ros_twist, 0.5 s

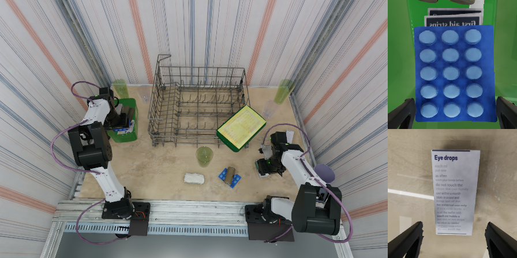R 185 -312 53, 9 2 -100, 17 -99 -1, 56. L 376 390 97, 14 1 -99, 14 -99 1, 73. Camera -165 10 952, 54 1 -84, 2 -100 0

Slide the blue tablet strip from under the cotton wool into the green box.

right_twist: {linear: {x: 0.002, y: 0.002, z: -0.021}, angular: {x: 0.00, y: 0.01, z: 0.01}}
right_gripper: {position: 0.051}
left_twist: {linear: {x: -0.001, y: 0.001, z: -0.026}, angular: {x: 0.00, y: 0.00, z: 0.00}}
left_gripper: {position: 0.086}
